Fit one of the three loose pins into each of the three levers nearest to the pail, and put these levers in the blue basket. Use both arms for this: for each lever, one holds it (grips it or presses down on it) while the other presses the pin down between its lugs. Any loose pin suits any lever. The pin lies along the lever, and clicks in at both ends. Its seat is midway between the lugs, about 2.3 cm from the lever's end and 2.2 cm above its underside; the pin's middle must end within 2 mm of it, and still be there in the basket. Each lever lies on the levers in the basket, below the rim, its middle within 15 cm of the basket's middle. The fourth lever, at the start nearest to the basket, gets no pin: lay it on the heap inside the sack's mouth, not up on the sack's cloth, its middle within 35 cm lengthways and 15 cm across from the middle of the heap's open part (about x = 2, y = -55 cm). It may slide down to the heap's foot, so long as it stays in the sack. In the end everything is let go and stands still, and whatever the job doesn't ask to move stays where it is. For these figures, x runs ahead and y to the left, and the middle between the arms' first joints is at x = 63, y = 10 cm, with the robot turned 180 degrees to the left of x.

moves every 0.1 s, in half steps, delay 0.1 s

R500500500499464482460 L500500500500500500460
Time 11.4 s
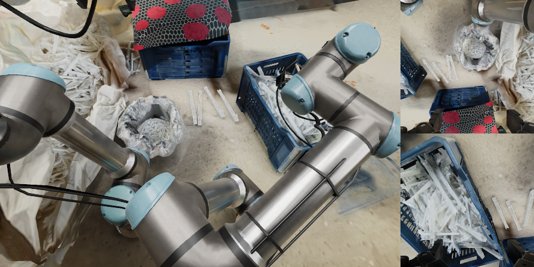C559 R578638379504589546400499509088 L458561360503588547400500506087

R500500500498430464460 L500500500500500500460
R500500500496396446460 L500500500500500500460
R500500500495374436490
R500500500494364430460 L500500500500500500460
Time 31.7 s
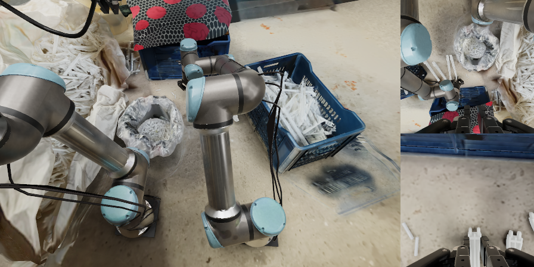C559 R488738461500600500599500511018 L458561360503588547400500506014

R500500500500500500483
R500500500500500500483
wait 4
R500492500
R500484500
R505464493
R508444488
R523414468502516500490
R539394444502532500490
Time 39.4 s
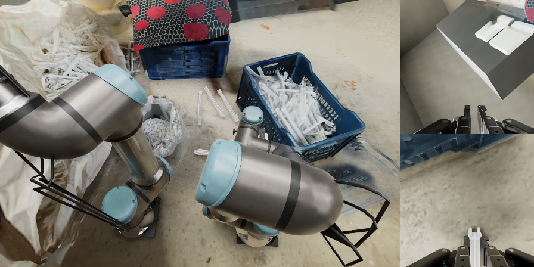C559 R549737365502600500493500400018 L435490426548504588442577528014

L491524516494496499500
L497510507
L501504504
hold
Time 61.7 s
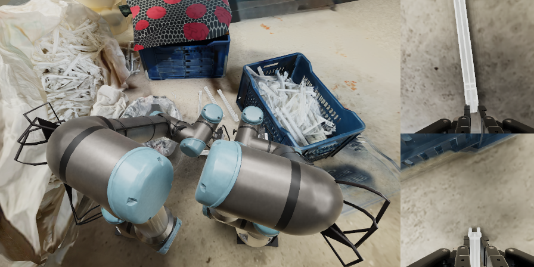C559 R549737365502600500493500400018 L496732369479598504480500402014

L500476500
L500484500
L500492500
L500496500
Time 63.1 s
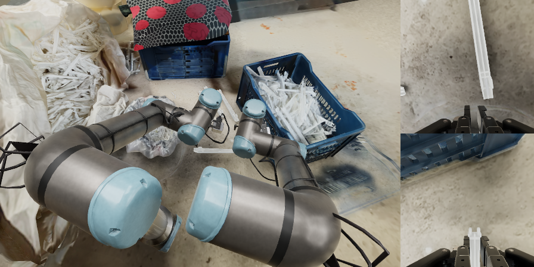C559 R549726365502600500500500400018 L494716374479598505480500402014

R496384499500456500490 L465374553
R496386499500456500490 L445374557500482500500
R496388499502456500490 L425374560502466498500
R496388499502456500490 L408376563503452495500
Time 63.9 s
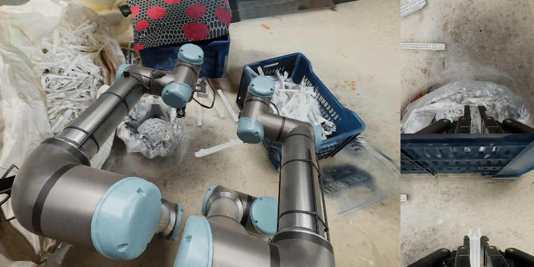C559 R548699365502600501535500406018 L478686389480598501503502400014

R496410499500466500490 L410406551503450495500
R496410499500464500490 L408406551503450495500
R496410499500466500490 L406404553505448495500
R496404501500462500490 L397394559505444495500
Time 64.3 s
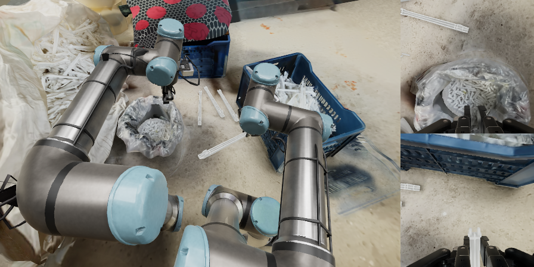C559 R547687365502600501550500414018 L465673396482598499527503404014

R496398501500460500490 L388386565505438493500
R496392501500456500490 L382382568505436493500
R496416501500466500490 L408410553503450495500
R498440500500476500490 L435438536501466496500
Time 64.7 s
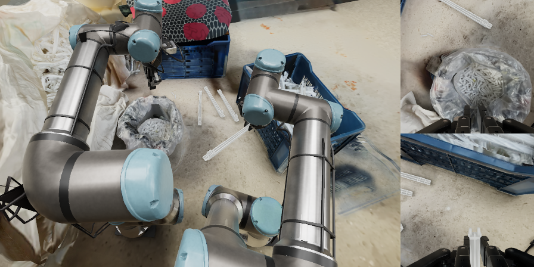C559 R547675365502600501564500423018 L453659403485599497549505413014

R498466498502486500490 L463466521500480498500
R500482500502494500490 L482484511500490498500
R500490500 L491494506
R500494500 L496500503
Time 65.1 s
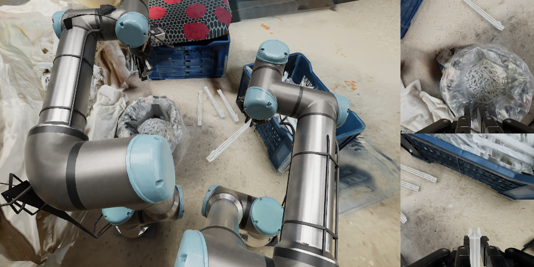C559 R547670365502600502569500428018 L447653406487599496559504419014

hold
hold
hold
R503500504498498500490
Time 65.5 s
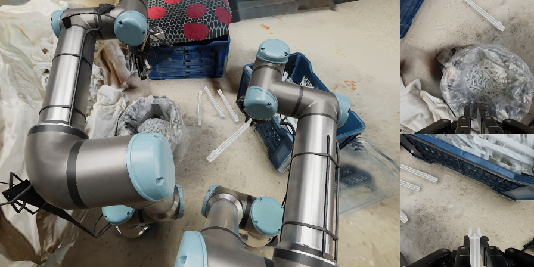C559 R547669365502600502570500428018 L446653407487599496560504420014

R509498515498494500490
R518492531498486500490
R530486554498476500490
R544482577500466500490
R560478599500456500490
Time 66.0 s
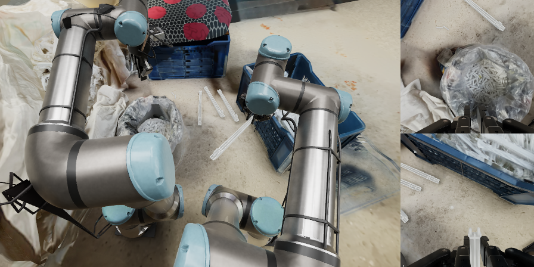C559 R549668368502600502573500432018 L446653407487599496560504420014

R576478618500448500490
R591482634500442500490
R604486648500436500490
R618494658500430500490
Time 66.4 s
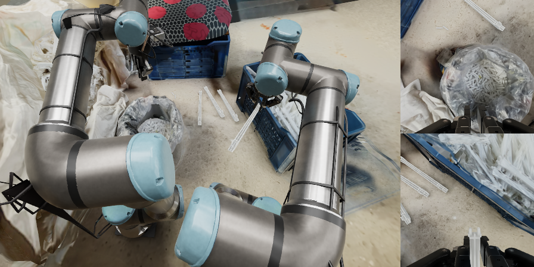C559 R557665381501600502586500448018 L446654407487599496559504420014

R629502664500428500490
R639512664500426500490
R645524663500424500490
R650534658500426500490
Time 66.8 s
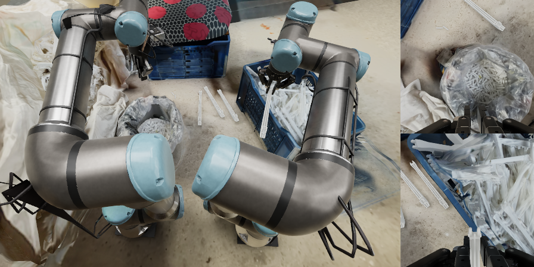C559 R571665401500600502597500475018 L446653407487599496559504420014

R649542650500428500490
R647548638500432500490
R638552624500436500490
R627554607502444500490
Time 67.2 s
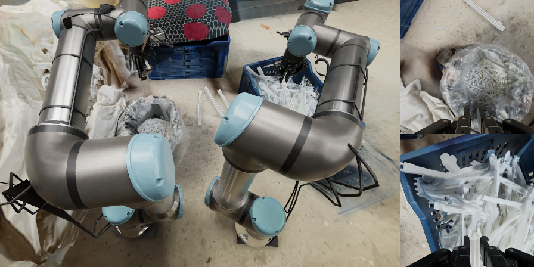C559 R589669419500600502600500505018 L446653407487599496559504420014

R612552590502452500490
R590544571502460500490
R566534551500472500490
R542524531500482500490
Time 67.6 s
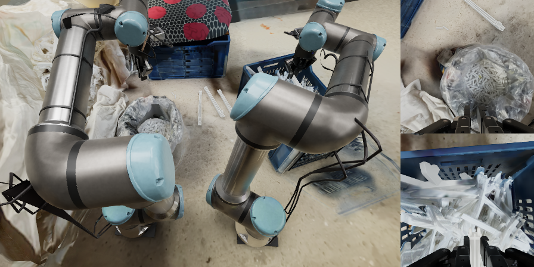C559 R603674430499600503596500526018 L446653407487599496559504420014

R526516518500490500490
R514510510
R507506505
R503504504
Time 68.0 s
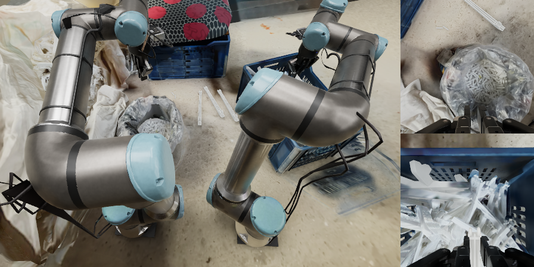C559 R607676433499600503595500532018 L446653407487599496559504420014

R500504502
hold
R500528502
R500576500
R500600498
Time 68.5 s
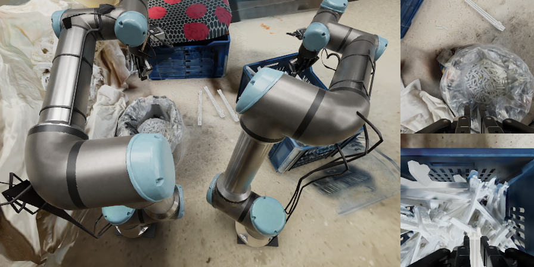C559 R607677434499600503595500532018 L446653407487599496559504420014

R497590496
R497564496
R497538496
R498520498
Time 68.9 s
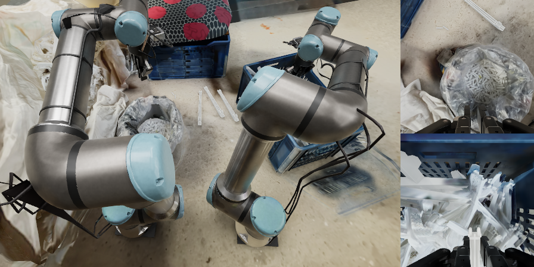C559 R607687434499600503595500532018 L446653407487599496559504420014

R498510498
R498506498
R498502498
R500502498
